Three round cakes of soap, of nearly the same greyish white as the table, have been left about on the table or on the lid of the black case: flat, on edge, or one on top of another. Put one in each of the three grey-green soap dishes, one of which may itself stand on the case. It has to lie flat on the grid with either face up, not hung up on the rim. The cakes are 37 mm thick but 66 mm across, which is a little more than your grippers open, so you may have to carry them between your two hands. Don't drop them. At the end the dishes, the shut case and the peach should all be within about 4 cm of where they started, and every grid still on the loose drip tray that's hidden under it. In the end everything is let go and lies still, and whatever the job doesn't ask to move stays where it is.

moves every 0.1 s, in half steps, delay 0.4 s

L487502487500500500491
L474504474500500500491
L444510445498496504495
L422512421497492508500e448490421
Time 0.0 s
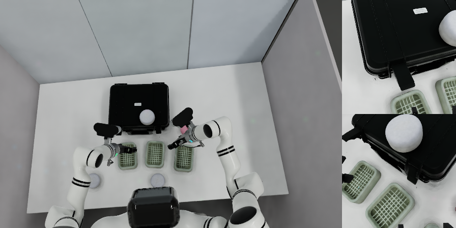C570 R502799329461592508571524566062e556733273 L451802323522593531596485476062e416740247

L404518404495488512507e448484405
L400520399495490514507
L400522399495488514505
L400524399495488514500
L413526409495490512500
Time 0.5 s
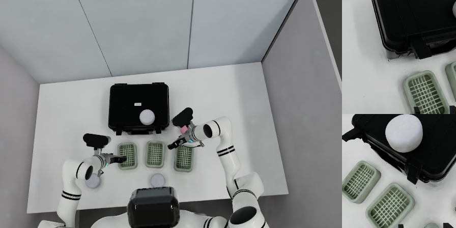C570 R502799329461592508571524566062e556733273 L438804311518594530597488480055e410739235

L424528419497492508500
L452526450500496504500
L468526469
L491512491
L497504494
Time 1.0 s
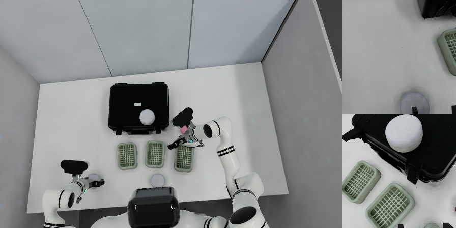C570 R502799329461592508571524566062e556733273 L414810287504596528599499489060e405733211

hold
hold
hold
hold
L502512500
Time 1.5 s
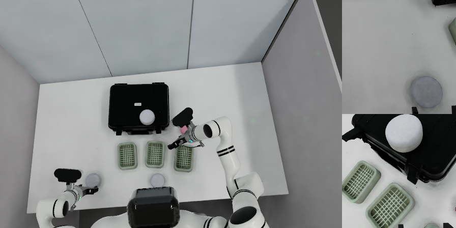C570 R502799329461592508571524566062e556733273 L408814281503596527600500490060e406730205

L500524502
L500538500
L500544504
L501538506
L501530508
L503518512
L503510514
L503504518
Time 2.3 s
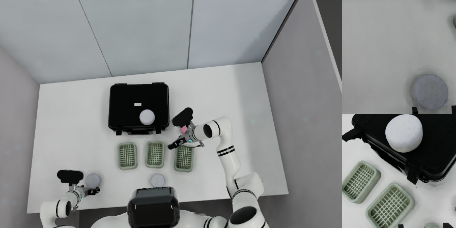C570 R502799329461592508571524566062e556733273 L408822281503596527600500490060e407731206

L501502518
L501500514
L501500510
L500500506498498500494
L500500504498498500494
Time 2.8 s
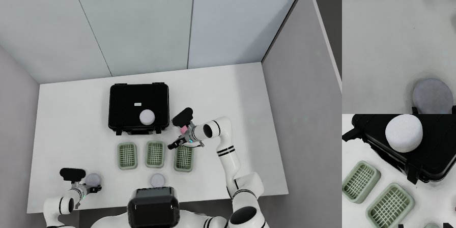C570 R502799329461592508571524566062e556733273 L409825284503596528599500490061e408733209

L500500502500500500494
L500500500500500500504
L498500500
hold
hold
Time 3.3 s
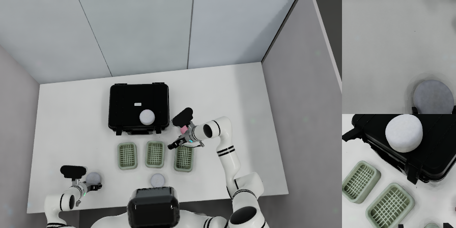C570 R502799329461592508571524566062e556733273 L409825286503596527600500491061e408734211

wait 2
L502486502
L504470504
L528444526
L553428542
L583438567504506500500
L596458576502506500500
L610478581502506498500
L609490585502506500500
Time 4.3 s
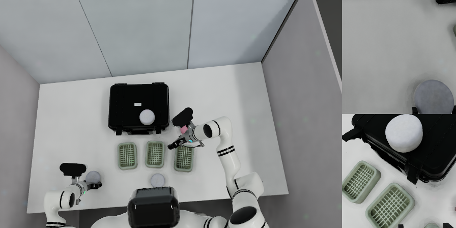C570 R502799329461592508571524566062e556733273 L412817288502597526600500492061e408735214

L595506568e526508592
L581512561e514498579
L547518538
L530518525
L511512507e491496513
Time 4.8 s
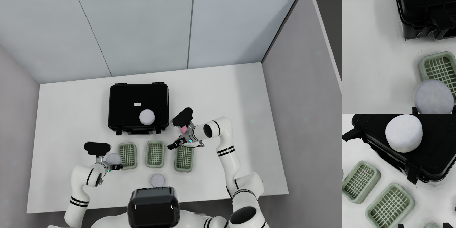C570 R502799329461592508571524566062e556733273 L436811307503596526599499490061e416741234

L508502505e485494507
hold
hold
hold
hold
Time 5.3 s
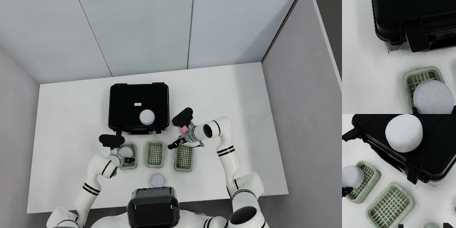C570 R502799329461592508571524566062e556733273 L446814314503596526599500489061e418741245

L500508500
L500518500
L498524498
L500526498e479492506
L500522498e473490510
L498514500
L500506500
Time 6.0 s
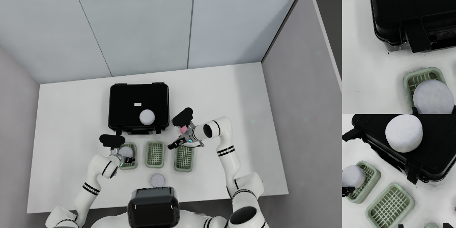C570 R502799329461592508571524566062e556733273 L446816314503596527599500488060e417741245

hold
hold
hold
R494488503500500500492 L500500500502500500514
R489476509500502498492
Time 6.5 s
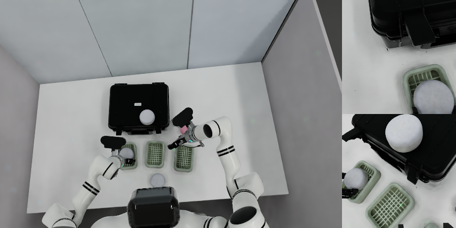C570 R502799329461592508571524566062e556733274 L446820314503596527599500488060e415739246

R463456531505506490495 L500494498
R442444547509510485500e463464561 L500488496e479490508
R413436557514510479507e437446577 L495470490e469486507
R414438567516512473507 L491452485
R419446562514508477505 L479442486
R424456546509504483500 L467440485
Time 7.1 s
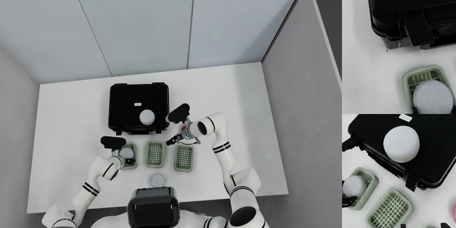C570 R498794332466593511575521562055e551730278 L446820314503596528599500488061e414739246

R449470534505502490500 L464460493
R464478521e476456524 L474480498
R485492509e497476516 L486492499
R495492508 L494498500
hold
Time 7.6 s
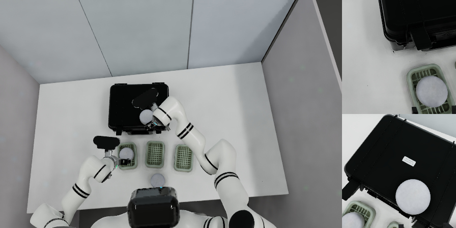C570 R480782346484596522583501555062e533715293 L442807311503596528599500488061e407736246

hold
hold
hold
R500512502
R500524502502502500500
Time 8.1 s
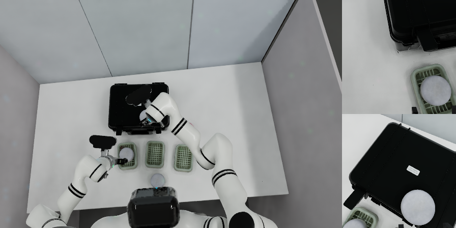C570 R476780348485596522583500556062e530710296 L439806311503596528599500488061e405735246

R500538500
R498548498
R498542500e502500500
R498534500e502494504
R495518510
R493508513
R487502513
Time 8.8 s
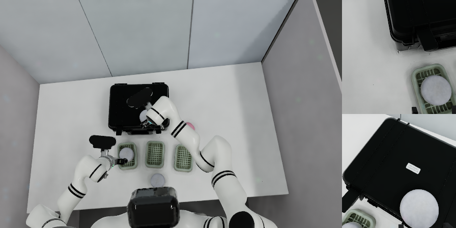C570 R476787349485596523584500555062e529712294 L439806311503596528599500488061e405735246

R485500511
R487500509
R489498507
R494500503500498500494e498486506
R494500500500498500494e501490506
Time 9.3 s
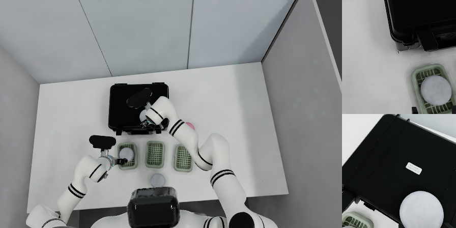C570 R475791351485596523584499555062e528710295 L439806311503596528599500488061e405735246

R498498502500500502487
R498498502500500502494
R500498502500500500494
R500500502500500500494
R498498502500500500504
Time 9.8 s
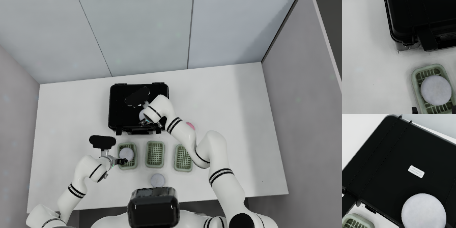C570 R474791352485596523583500555060e526707296 L439806311503596528599500488061e405735246

hold
hold
hold
hold
R500500500500500500514
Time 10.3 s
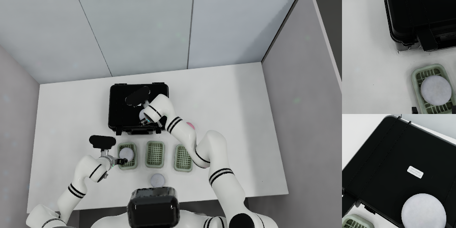C570 R474791352485596523583500555060e526707296 L439806311503596528599500488061e405735246

hold
hold
hold
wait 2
R498500504
R495500508
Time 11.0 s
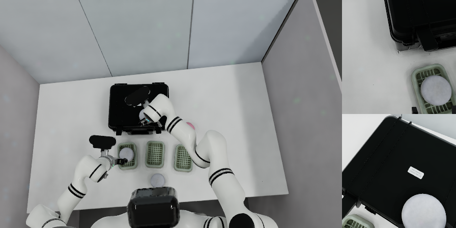C570 R474791352485596523583500555062e526706296 L439806311503596528599500488061e405735246

R493500507
R492500505
R494502501500500500494
R496502498500500500494
R498502498500500500494
R500502498500500500504
hold
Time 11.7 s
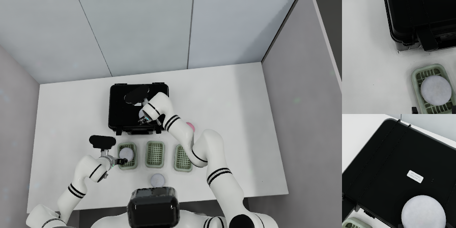C570 R473791354485596523583500555062e523704297 L439806311503596528599500488061e405735246

hold
hold
hold
hold
R509492487
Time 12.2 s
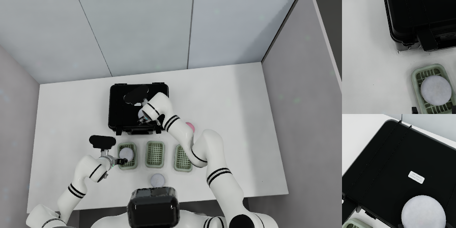C570 R472791354485596523583500555062e524705296 L439806311503596528599500488061e405735246

R518482475
R540466447500498500500
R559454423500496500500
R567466397500494500500
R566480387500492500500
R550520382500490500500e571546464
R537552389500492498500e560544455
R510592425498492500500
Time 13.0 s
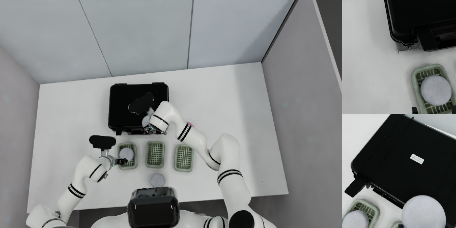C570 R479783340484596523582500557062e538714295 L439806311503596528599500488061e405735246

R485616463500492502500
R474612494
R469598513500498502500
R474564522e477494510
R483536515e482486521
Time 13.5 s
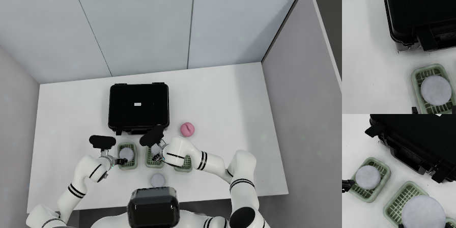C570 R488796315483596522577499564062e552725285 L439806311503596528599500488061e405735246

R489510513
R497502508
R498498504
R498498504
hold
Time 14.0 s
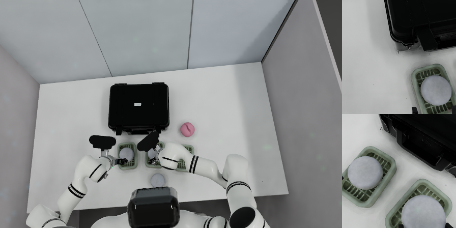C570 R483814317482596521576500565062e549728282 L439806311503596528599500488061e405735246

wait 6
R500510500
R498520500
R498526498
R498528496e493494509
R498522496e495490514
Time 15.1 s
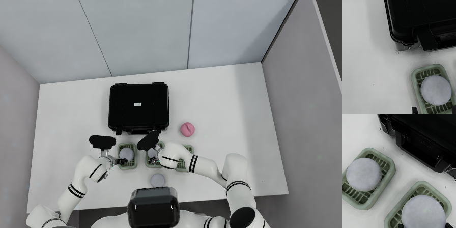C570 R482815318482596521576500565062e548728283 L439806311503596528599500488061e405735246

R500512500
R500506502
R500504498
hold
hold
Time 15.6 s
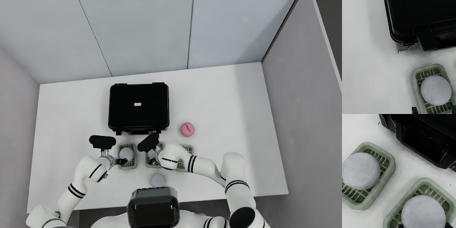C570 R482820318482596521576500565062e547727284 L439806311503596528599500488061e405735246

hold
hold
hold
hold
R500502498498498498514
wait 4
R502492500
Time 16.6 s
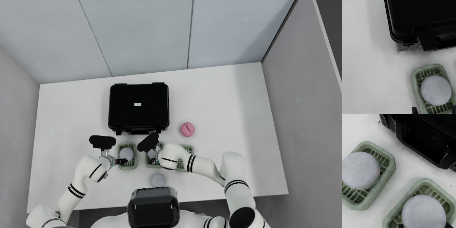C570 R482821318482596521576500565062e547727284 L439806311503596528599500488061e405735246

R504488498
R512470481498498498500
R521456464495494494500
R529462420483482483494e502476526
R535474389476474474494e480474528
R527488388478474476494
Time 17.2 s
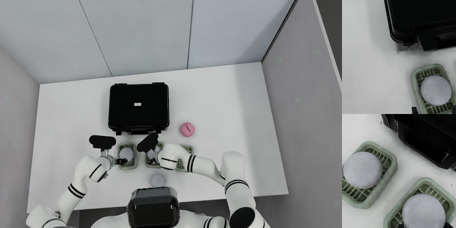C570 R482819316482596520575500566062e547726285 L439806311503596528599500488061e405735246

R520502401484478481500
R512506427489486487506
R504504452494494496507
R501502482500498498505
R502502494e499492508
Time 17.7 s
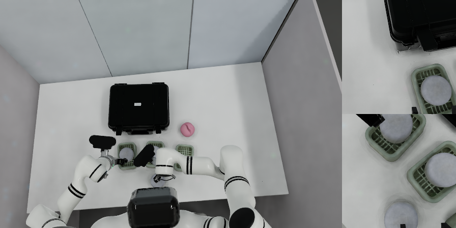C570 R489812294496600504563499577055e546723288 L439806311503596528599500488061e405735246

Re499490510
hold
hold
hold
hold
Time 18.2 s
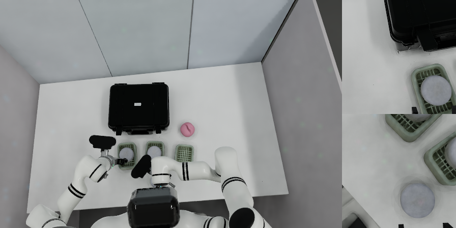C570 R490813285501600500560500580061e543724287 L439806311503596528599500488061e405735246

R500512502
R498524502
R498538500
R496544498
R496538500e492500499
R494530500e490494505
R490518505
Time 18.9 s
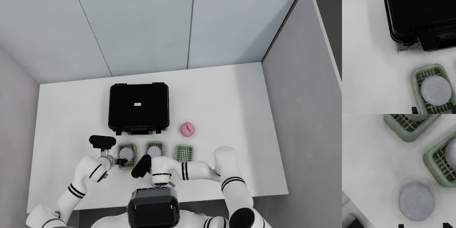C570 R490816286501600501560499580061e542723288 L439806311503596528599500488061e405735246

R488510505
R486504505
R483502507
R485500507e485484513
R488500505e487482515
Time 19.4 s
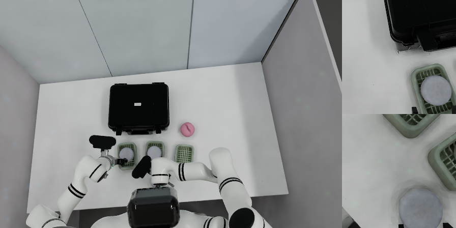C570 R489824287501600501560499580061e539724287 L439806311503596528599500488061e405735246

R496498506500500502494
R500500504500500500494
R502500500500500500494
R500500498500500500504
hold
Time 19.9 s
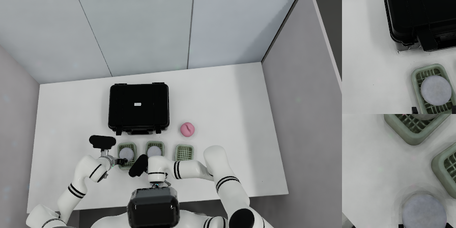C570 R486824288500600500560500580061e536722288 L439806311503596528599500488061e405735246

hold
hold
hold
hold
R502482502
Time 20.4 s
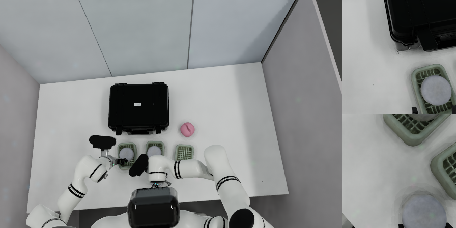C570 R486824288500600500560500580061e537721289 L439806311503596528599500488061e405735246

R505462506
R533436533
R565422558
R599442588502500498500
R614468598
R609494591500502500500
R594510580
R562520551
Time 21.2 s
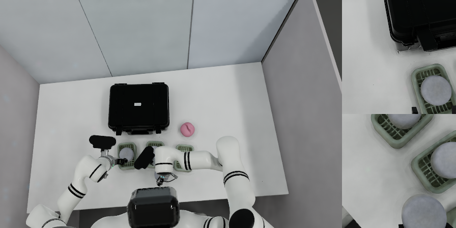C570 R494812295500600500558500581061e546715295 L439806311503596528599500488061e405735246

R536522529
R507514507
R502504500
R496500498
R496500500
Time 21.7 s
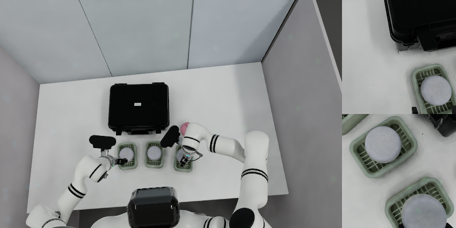C570 R517812314500600500558500581061e563709296 L439806311503596528599500488061e405735246

R496500500
R496500498
R496500498
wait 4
R498508500
R498518498
R502526498
R504528500
R504522500
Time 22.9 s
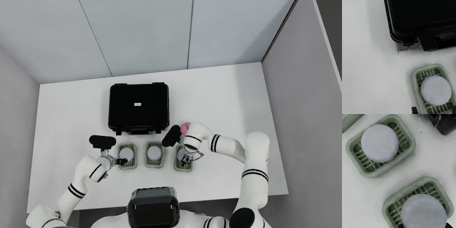C570 R517814315500600500558500581061e564710296 L439806311503596528599500488061e405735246

R502516500
R502510500
R502504502
R504502502
R504500502
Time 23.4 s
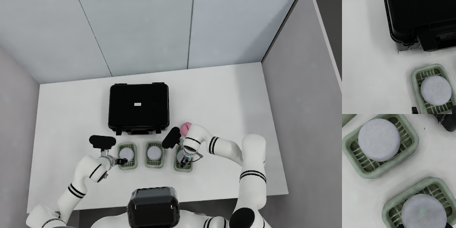C570 R517819314499600500558501581061e562712295 L439806311503596528599500488061e405735246

hold
hold
hold
R502500502500500498514
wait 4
R502494498
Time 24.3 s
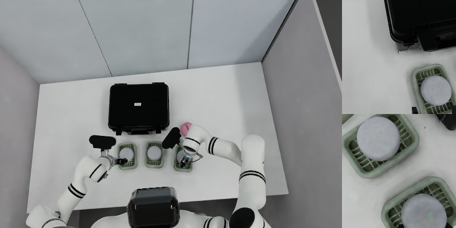C570 R517820314500600500558500581061e562713294 L439806311503596528599500488061e405735246

R504490496
R508472495
R513456493
R514444495
R514440497
R506454502
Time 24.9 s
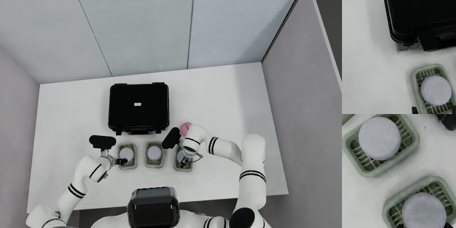C570 R517818314500600500558500581062e562712295 L439806311503596528599500488061e405735246

R502470504
R500486502
R500494500
hold
hold
